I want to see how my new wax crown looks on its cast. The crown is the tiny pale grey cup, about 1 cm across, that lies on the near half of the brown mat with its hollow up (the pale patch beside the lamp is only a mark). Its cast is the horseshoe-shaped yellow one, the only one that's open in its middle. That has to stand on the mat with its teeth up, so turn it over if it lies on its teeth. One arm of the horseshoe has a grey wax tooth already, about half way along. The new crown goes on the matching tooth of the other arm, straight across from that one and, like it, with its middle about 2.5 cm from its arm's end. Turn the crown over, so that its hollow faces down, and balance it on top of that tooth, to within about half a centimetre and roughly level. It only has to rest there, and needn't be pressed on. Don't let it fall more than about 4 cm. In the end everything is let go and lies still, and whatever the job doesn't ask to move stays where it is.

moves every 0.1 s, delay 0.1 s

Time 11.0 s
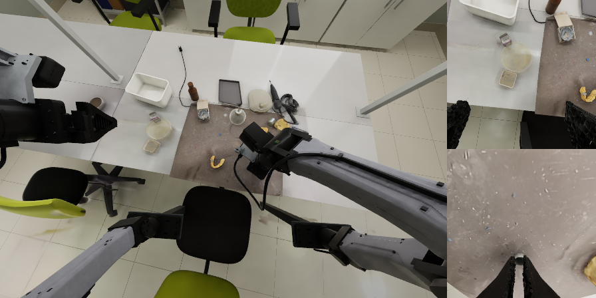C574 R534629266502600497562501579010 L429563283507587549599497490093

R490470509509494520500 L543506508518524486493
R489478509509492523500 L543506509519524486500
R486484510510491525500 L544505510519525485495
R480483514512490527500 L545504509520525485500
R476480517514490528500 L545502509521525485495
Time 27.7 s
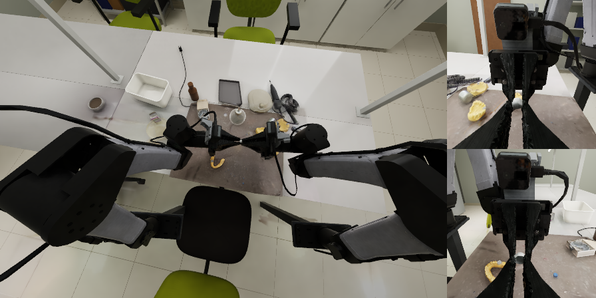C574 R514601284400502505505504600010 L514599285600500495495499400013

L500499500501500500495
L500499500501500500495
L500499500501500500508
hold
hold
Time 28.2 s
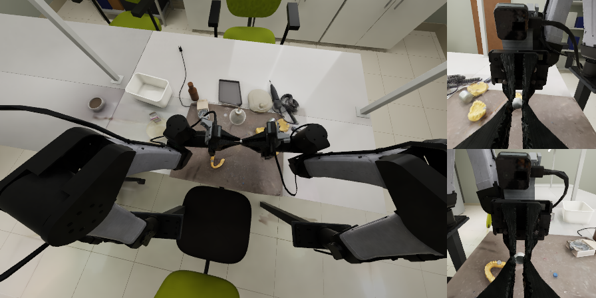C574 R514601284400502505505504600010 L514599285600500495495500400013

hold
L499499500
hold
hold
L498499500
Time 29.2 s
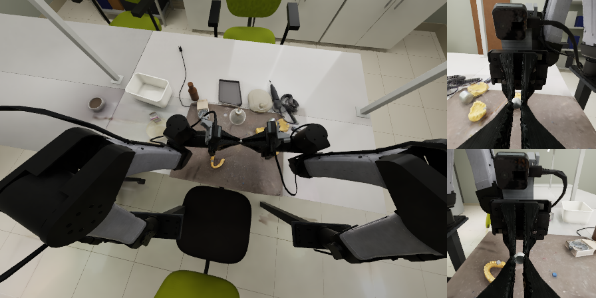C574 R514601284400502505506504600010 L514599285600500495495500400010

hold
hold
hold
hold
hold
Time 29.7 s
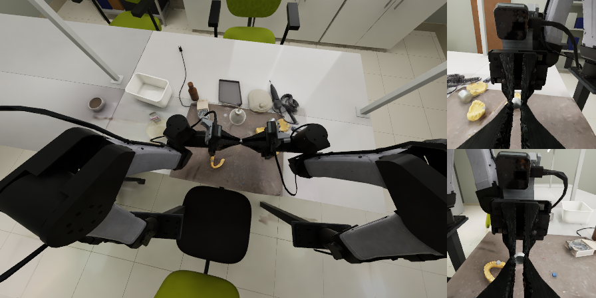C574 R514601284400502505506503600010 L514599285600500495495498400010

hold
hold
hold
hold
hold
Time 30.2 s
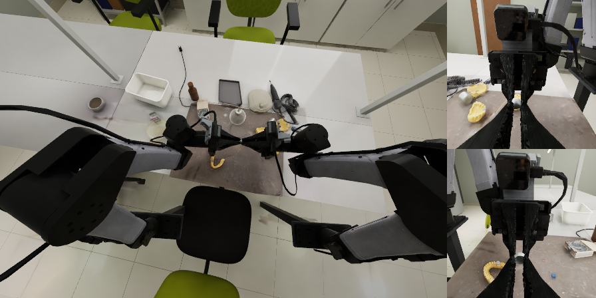C574 R514601284400502505506503600010 L514599285600499495495500400010

hold
L500501500500500501507
hold
hold
hold
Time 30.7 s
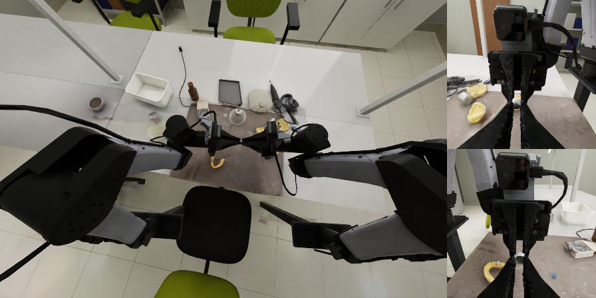C574 R514601284400502505505503600010 L514599285600499495495500400010

hold
hold
hold
hold
hold
hold
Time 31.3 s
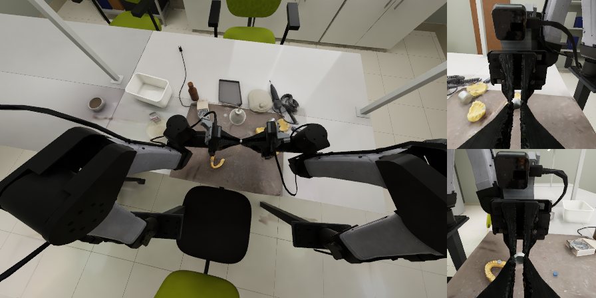C574 R514601284400503505505504600010 L514600285600500495495500400010

hold
R500498500 L500498500
R500498500 L500498500
R500498500 L500498500
R500498500 L500498501
R500498500 L499498501
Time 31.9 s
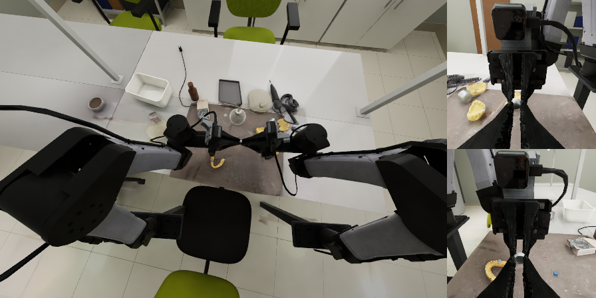C574 R514602284400503505505505600010 L514600285600500495495500400010

R500498500 L500498500
R500498500 L500498500
R500498500 L500498500
R500498500 L500498501
hold
hold
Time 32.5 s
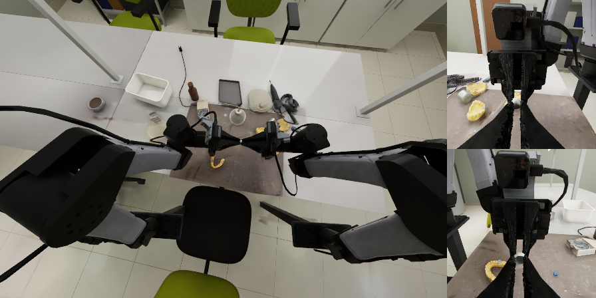C574 R514601284400503505505504600010 L514600285600500495495500400010

hold
hold
R500499501501500500514
R501499501500501500514
R500499500500500500508
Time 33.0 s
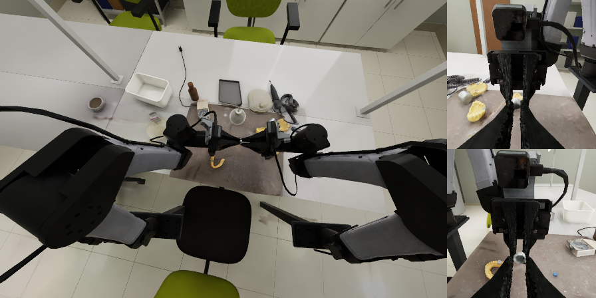C574 R514601284400502505505504600019 L514599285600500495495500400010

R500500500
L500502499
L500502499
R504499500 L500502500
R509499500 L499503500
R518499498500501499500 L498504498498498504500
R527498498500503498500 L497506497497497507500
R531494496500507494500 L495509494494494514500
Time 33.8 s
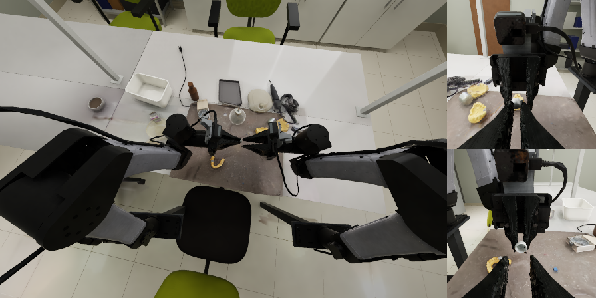C574 R517602283400503506506506600023 L514598285600500495495501400010

R529491494499509491500 L492515492491491520500
R526493493497512487500 L490525490488489526500
R525502494493515484500 L488535488485489529500
R527511496489519482500 L488542486483489531500
R528517495487520481500 L487541487483489532500
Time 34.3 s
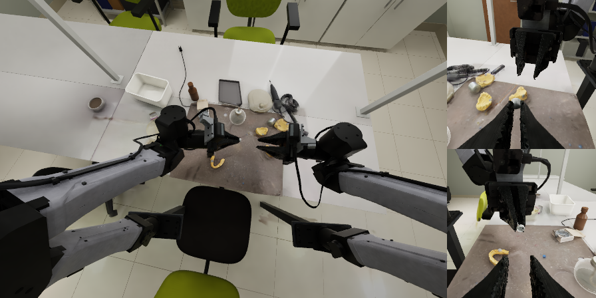C574 R528595281403512519519502598023 L512595283598518505506497400009

R530519495486521480500 L486534488484489531500
R531519494486521480500 L485528488486489530500
R532519493486522480500 L483527487487490530500
R532518492486522480500 L482527486487490531500
R532517492487521480500 L482526486487490531500
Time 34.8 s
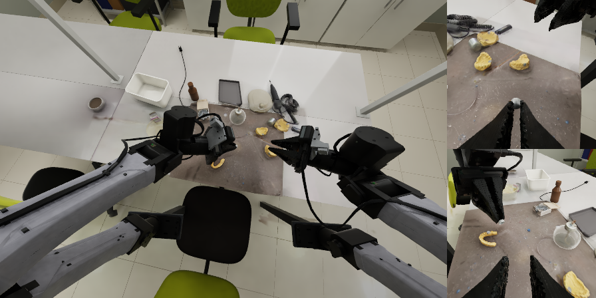C574 R537594279414533540543503590023 L509602280586549513522487403009

R531515492487520481500 L481524485487490530500
R525511494490516484500 L479522485487489530500
R520505498493512487500 L477521485487488530500
R512500500496507491500 L477519484487488530500
R506496501499504495500 L476520484486488530500
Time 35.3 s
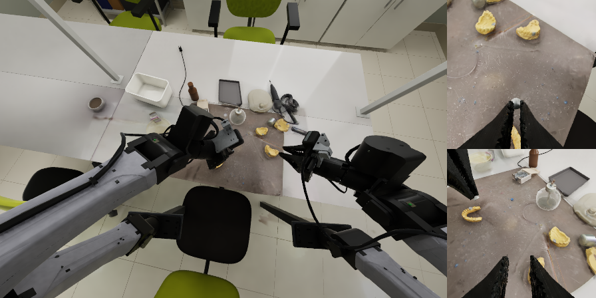C574 R547599275432553550562505579023 L507606277565575515537487408009

R502493502501501497500 L476523484485488531500
R500490502 L474527483484487532500
R499489502 L473530481484487533500
R499488503503500499500 L471528480484487533500
R499489503503500499500 L471525481485487533500
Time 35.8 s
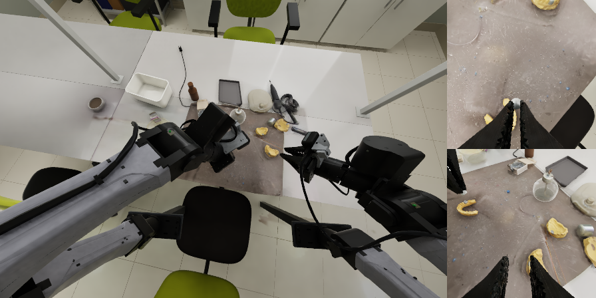C574 R548600275435557550564505577023 L504608274539591513551490415009

R499492502 L470523481485487533500
R500497501 L471524481486489531500
L471525481487491528500
L473522483490494522500
L476520486492496517500
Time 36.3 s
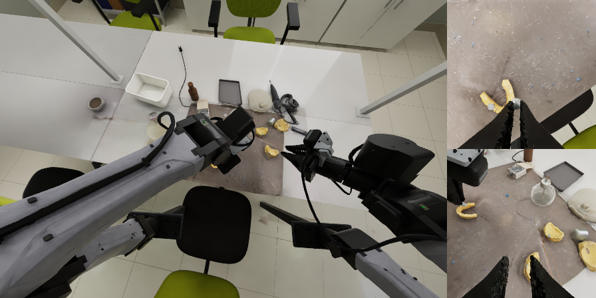C574 R548598276436557551564502577023 L501613271513599506563496423009

L480518489494498513500
L482519490494499511500
L483522489494499511500
L483522489494500510500
L484524489494500510500
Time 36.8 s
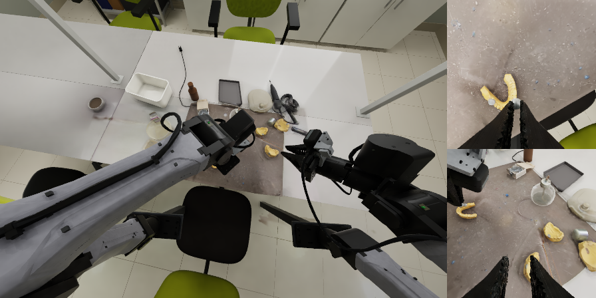C574 R548598276436557551564502577023 L499615271509599506566498425009

L484526489494500510500
L485524490494500510500
L486521490495500509500
L486518491495500509500
L486517491495501508500
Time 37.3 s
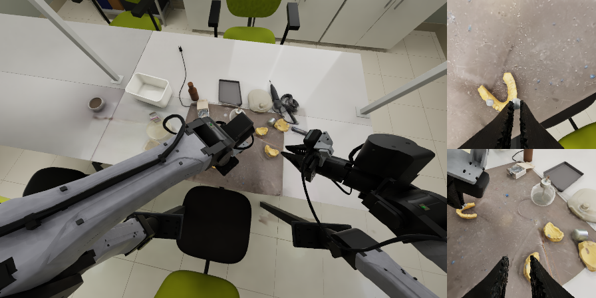C574 R548598276436557552564502577023 L499617270507600504566499425009

L486517490495501508500
L486517490495501509500
L488514491495501508500
L491509494497501506500
L492503494498501504500
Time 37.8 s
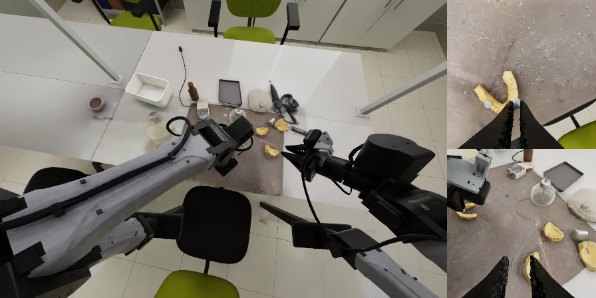C574 R548598276436557552564502577023 L497621270503600502566500425009

L493500495498500503500
L495499496
L497499497
L499499499
hold
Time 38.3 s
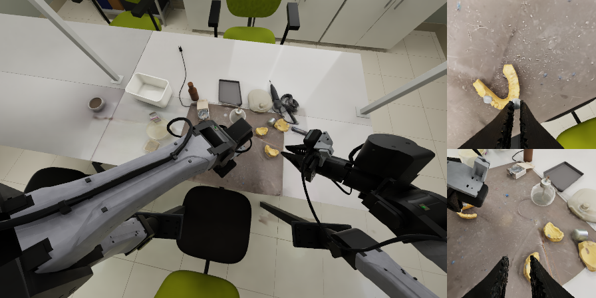C574 R548598276436557552564502577023 L495622268500600500566500425009

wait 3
L501499501
L501499501
L502499501
L502499501
L501499501
L501499501
hold
L502499501
L502501502
L502502502
L503505503
L503508504
L504510505
L504510506
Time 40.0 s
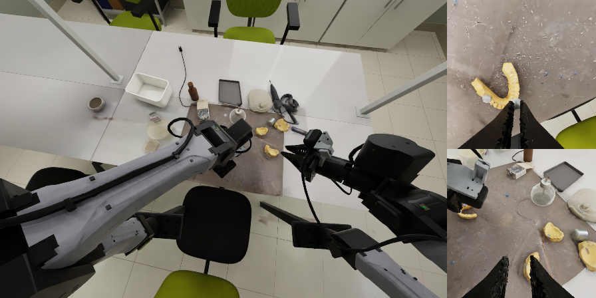C574 R548598276436557552564502577023 L495623268498600499566500425009

L505511506
L506509506502500497500
L505509504502501497500
L503508503
L502508502
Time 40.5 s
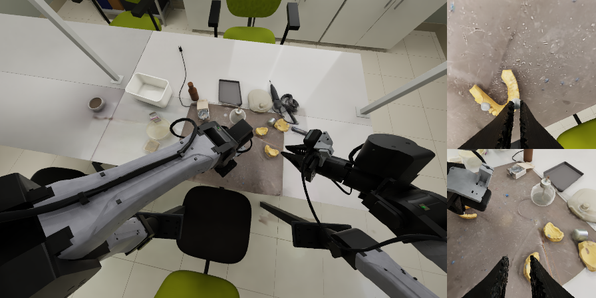C574 R548598276436556552564502577023 L496624269499600500566500425009

L501507501
L502507501
L501507500
L501505500
L501504500
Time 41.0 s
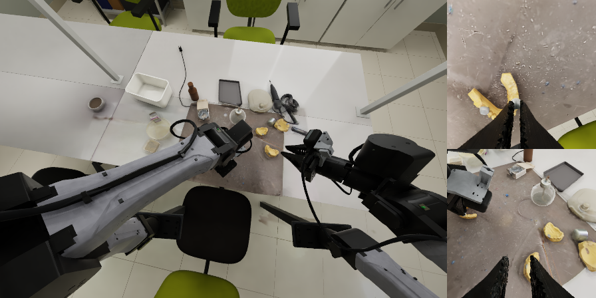C574 R548598276436556552564502577023 L496625269500600500566500424009

L501502501
hold
hold
hold
hold
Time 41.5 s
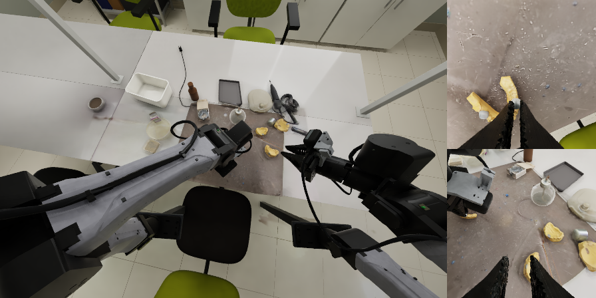C574 R548598276436556552564502577023 L496626269501600501565500424009

hold
hold
L498500500
L498500501
L498500501
L498500501
L498500500
hold
hold
hold
hold
hold
hold
L499499500
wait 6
L500499500500500500517
L500499500500500500517
L500499500500500500510
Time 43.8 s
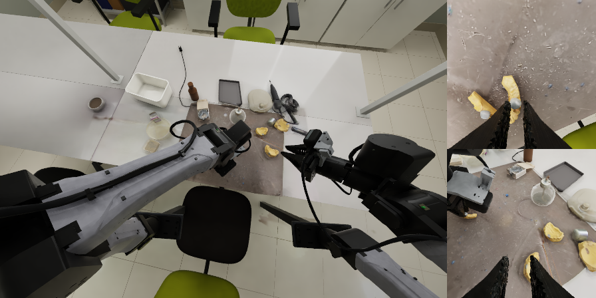C574 R548598276436556552564502577023 L496626270500600501565500424020

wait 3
L500497500
L500494500
L499488499
L499481499
L495471496503500497500
L493461494505500494500
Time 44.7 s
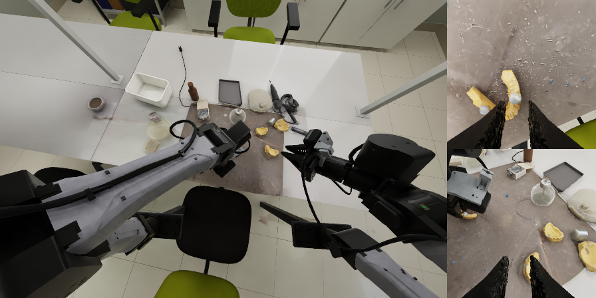C574 R548598276436556552564502577023 L495626268498600499565500424025

L489453490508500491500
L483454484508500491500
L483467483506500494500
L486477487504500496500
L493488493502500498500
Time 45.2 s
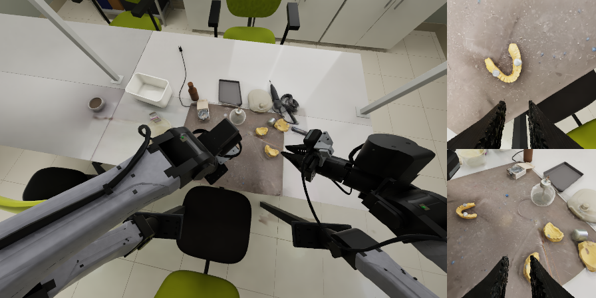C574 R548598276436556552564502577023 L490611265509599508565501424025

L497493496
L499495498
L499495498
L500495499
L500495499
L500495499
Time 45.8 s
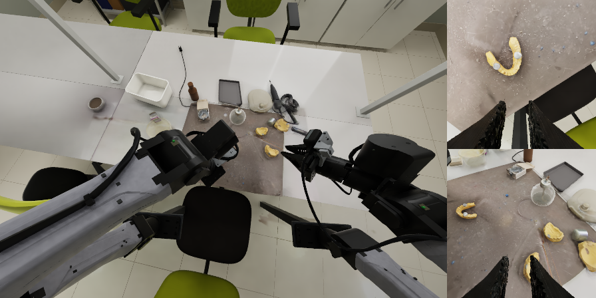C574 R548598276436556552564502577023 L489610263509599509565501424025

L500496499
L500498499
hold
hold
hold
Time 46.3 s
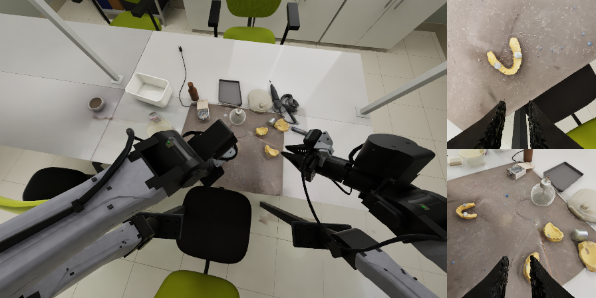C574 R548598276436556552564502577023 L489608263510599510565501424025

hold
hold
hold
hold
hold
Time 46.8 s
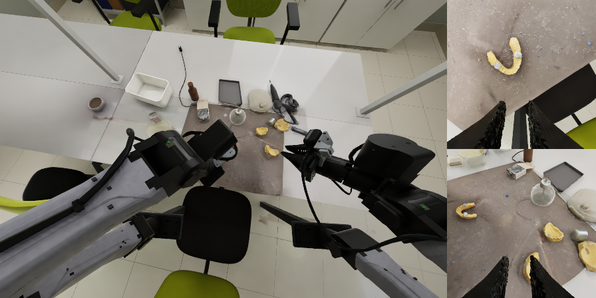C574 R548598276436556552564502577023 L489608263510599510565501424025

hold
hold
hold
hold
hold
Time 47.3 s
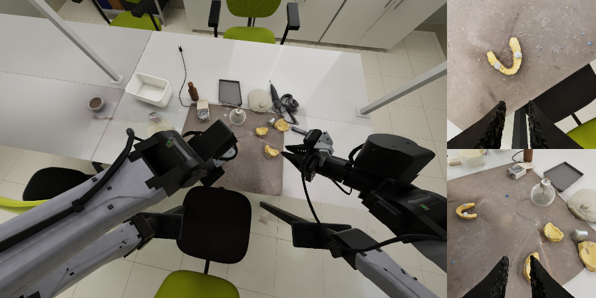C574 R548598276436556552564502577023 L489608263510599510565501424025

done
